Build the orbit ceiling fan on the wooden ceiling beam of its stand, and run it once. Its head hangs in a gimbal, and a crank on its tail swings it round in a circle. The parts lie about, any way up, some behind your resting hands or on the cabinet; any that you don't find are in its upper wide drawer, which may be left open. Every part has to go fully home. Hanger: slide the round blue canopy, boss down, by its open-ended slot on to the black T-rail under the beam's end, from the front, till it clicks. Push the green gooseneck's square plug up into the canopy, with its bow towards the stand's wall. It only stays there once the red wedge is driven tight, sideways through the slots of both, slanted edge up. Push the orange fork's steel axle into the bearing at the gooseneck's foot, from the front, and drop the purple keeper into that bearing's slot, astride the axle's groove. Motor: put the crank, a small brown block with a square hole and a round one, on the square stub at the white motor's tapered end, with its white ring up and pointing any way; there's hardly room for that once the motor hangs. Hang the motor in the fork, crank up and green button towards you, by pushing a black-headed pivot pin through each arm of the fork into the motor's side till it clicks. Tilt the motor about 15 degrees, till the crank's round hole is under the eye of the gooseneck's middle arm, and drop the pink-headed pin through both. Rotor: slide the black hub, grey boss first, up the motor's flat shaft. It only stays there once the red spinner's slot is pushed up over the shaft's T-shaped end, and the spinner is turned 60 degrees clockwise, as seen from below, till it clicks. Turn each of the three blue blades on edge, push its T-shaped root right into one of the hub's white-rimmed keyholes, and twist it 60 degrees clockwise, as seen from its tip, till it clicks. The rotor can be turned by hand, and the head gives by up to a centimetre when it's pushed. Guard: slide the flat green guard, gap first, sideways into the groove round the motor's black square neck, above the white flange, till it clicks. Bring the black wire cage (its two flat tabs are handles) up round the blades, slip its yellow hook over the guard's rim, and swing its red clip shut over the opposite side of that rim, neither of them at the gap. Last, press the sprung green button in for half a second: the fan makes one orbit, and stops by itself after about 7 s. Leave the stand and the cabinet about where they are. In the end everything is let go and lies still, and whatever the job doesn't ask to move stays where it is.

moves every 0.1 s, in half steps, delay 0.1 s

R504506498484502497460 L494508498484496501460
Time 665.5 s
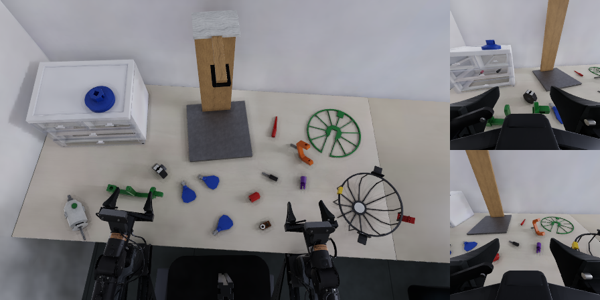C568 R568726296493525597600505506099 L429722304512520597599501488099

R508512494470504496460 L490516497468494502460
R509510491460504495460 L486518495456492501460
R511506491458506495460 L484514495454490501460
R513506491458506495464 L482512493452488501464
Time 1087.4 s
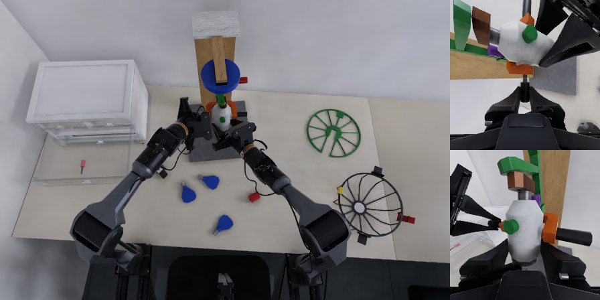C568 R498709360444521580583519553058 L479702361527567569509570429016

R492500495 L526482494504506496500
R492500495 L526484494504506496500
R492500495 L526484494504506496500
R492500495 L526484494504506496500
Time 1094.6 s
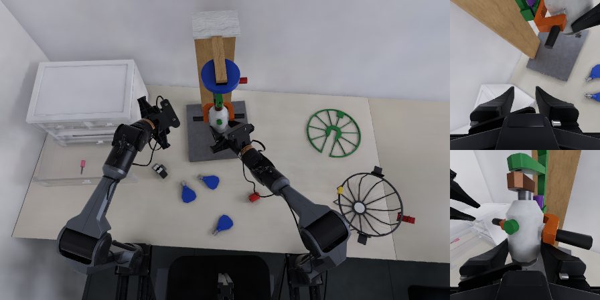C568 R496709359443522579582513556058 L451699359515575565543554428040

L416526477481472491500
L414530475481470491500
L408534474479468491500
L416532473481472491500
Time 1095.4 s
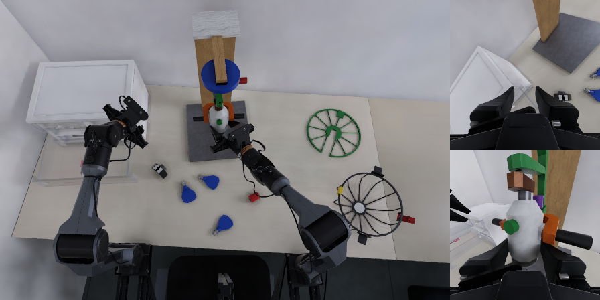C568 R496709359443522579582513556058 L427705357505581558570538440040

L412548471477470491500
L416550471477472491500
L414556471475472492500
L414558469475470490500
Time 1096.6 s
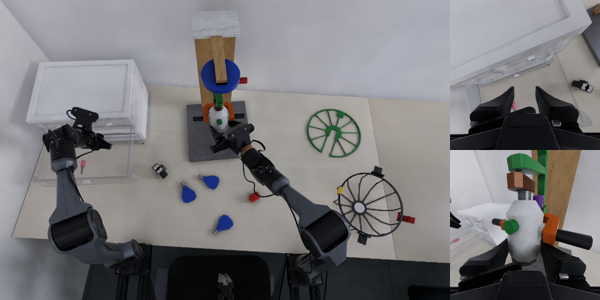C568 R496709359443522579582513556058 L387722348494592540596516478040

L436554436481470483500
L442550436481474483500
L463540448483482487500
L473534452485484487500
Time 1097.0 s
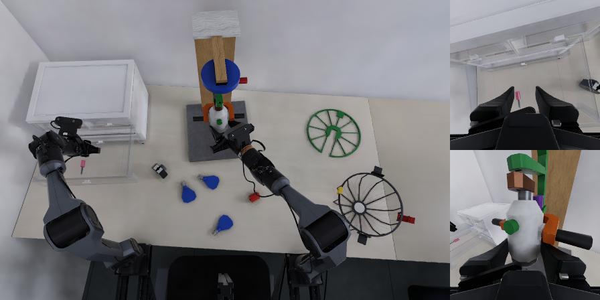C568 R496709359443522579582513556058 L378727343494594535599510490040

L477532451485486489500
L479532451487486487500
L481530453487488489500
L485528457487490489500
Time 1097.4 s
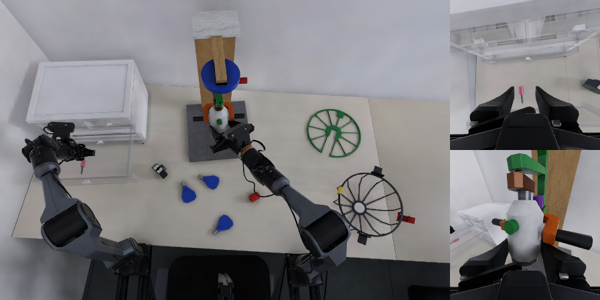C568 R496709359443522579582513556058 L374729340495594532600507497040

L490526461487492491500
L492524460487492491500
L492524462489492489500
L492524460489492489500
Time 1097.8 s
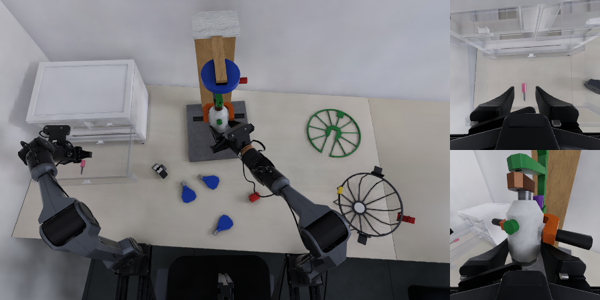C568 R496709359443522579582513556058 L371731338495595531600505502040

L494522464489494491500
L500520468490496493500
L504518470490498493500
L504518472490498493500
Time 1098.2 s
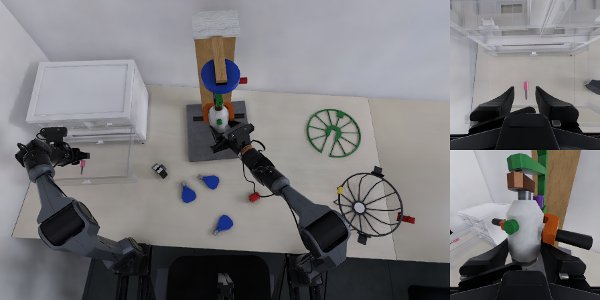C568 R496709359443522579582513556058 L370732336496595530600503505040

L504516472490498493500
L504516472490498493500
L504516472490500493500
L504514472490500495500
L502514472492500495500
L502514472492500495500
L502514472492500495500
L502514474492500495500
L504512474492500495500
L504512474492500495500
L504512474492500495500
L504512474492500495500
L502514474492500495500
L503510478492500497500
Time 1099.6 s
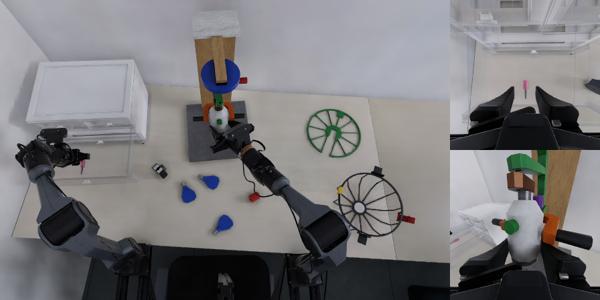C568 R496709359443522579582513556058 L370733335497596528600501506040

L501506486
L501504490
L501504490
L501504490
L499504490
L499504490
L501504490
L501504490
L501504490
L499504488
L499504490
L500502492
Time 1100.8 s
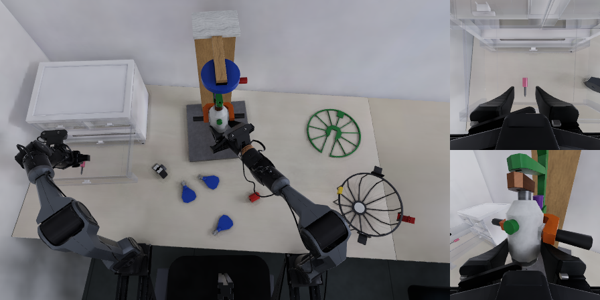C568 R496709359443522579582513556058 L370734334498596527600501506040

L501502492
L500502492
L500502494
L500502494
L500502494
L500502494
L500502494
L500502494
L500502496
hold
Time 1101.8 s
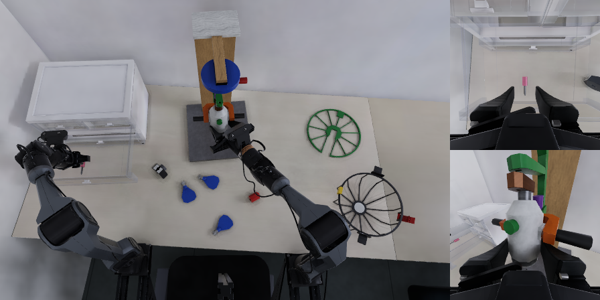C568 R496709359443522579582513556058 L370734333498597526600501505040

hold
L500520502
L502538508
L499548512
L495546516
L497532516
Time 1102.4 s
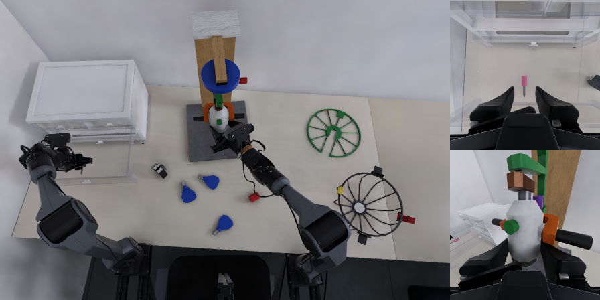C568 R496709359443522579582513556058 L370740333499597524600500506040

L499526516
L499522518
L499522516
L499516516
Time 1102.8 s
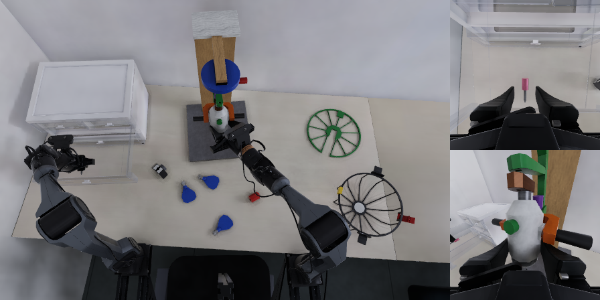C568 R496709359443522579582513556058 L370744334498597524600500506040

L501514514
L501514516
L501516516
L501516516
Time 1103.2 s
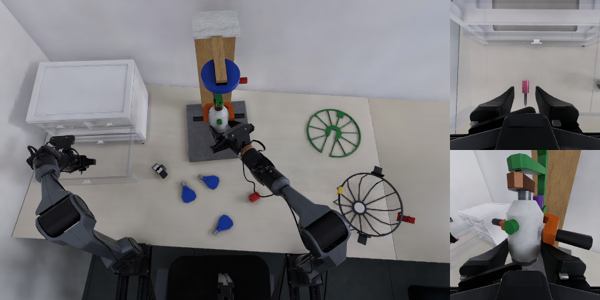C568 R496709359443522579582513556058 L370746334498597524600500506040

L501512514
L501506512
L503502512
L503502512
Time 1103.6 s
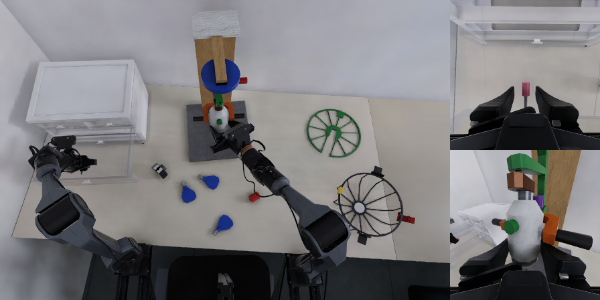C568 R496709359443522579582513556058 L370748335498597524600500506040

L503502510
L501502510
L501500510
L501500510
L501500510
L501500510
L501500510
L501500510
L501500510
L500500506
L500500504
L500500504
L500500504
L500500504
L500500504
L500500504
hold
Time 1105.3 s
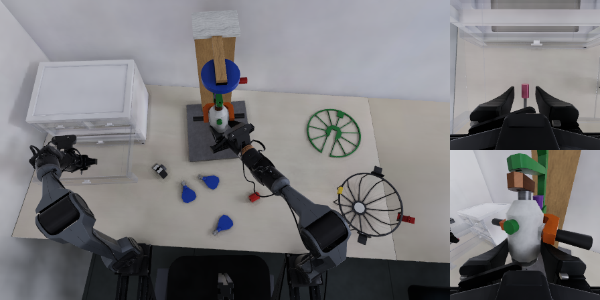C568 R496709359443522579582513556058 L370748336498597525600501506040

L500500502502500500460
L500500502502500500460
L500500500500498500476
L500500498500498500488
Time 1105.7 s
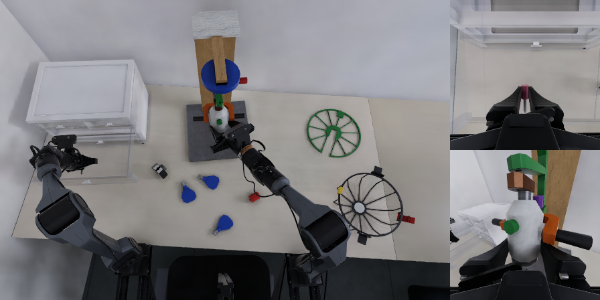C568 R496709359443522579582513556058 L370748336498597526600500506013

L500500498500498498488
L500500498500500500488
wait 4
R504504502 L502476500
R508506503 L504450500
R506506502 L519430513508500501490
R506506502 L532414524516502507490
R504506500 L544420537525502510490
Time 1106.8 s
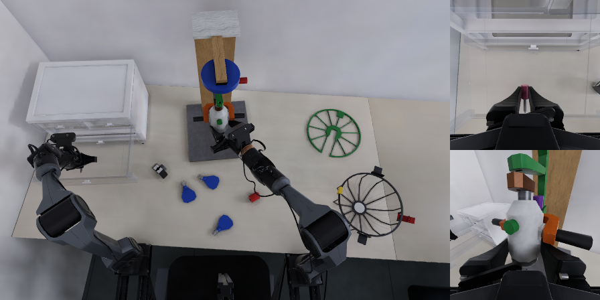C568 R497709359443522579582512556058 L373741338498596529600501505013

R504506500 L553428545529502510490
R504506500 L553440545531502508490
R504506500 L557444541533502508490
R504506500 L559442538535500508490
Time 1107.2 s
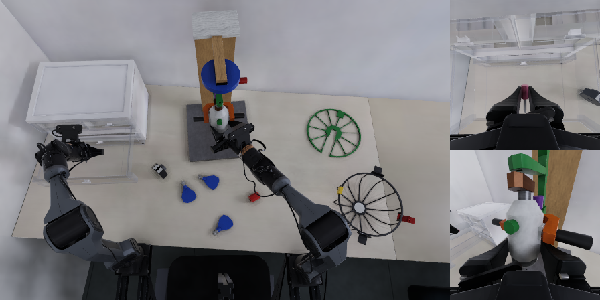C568 R497709359443522579582511556058 L380733344494591541600505502013

R504506500 L560442536534500506490
R504506502 L562438530536500504490
R504506502 L564434524538502502490
R504506502 L559436520536502500490
